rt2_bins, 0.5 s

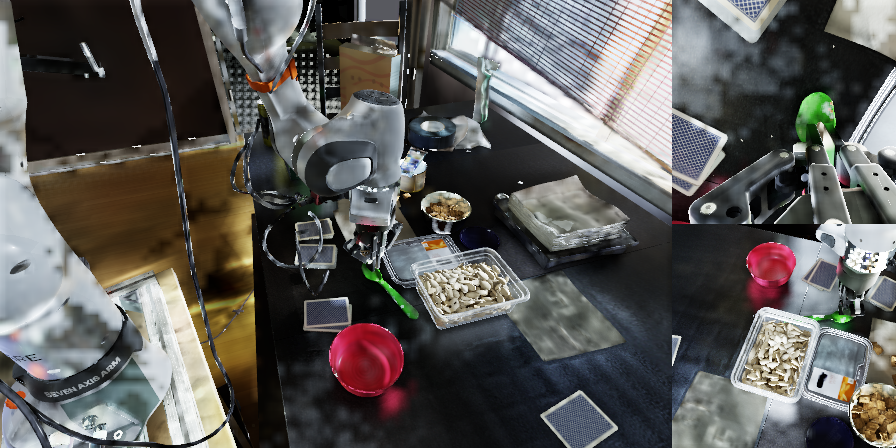R 477 4 42, 0 0 -100, 100 6 0, 8. Camera 164 -395 579, 38 66 -65, 85 -53 -3

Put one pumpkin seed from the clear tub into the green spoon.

0 128 128 124 128 128 128 233
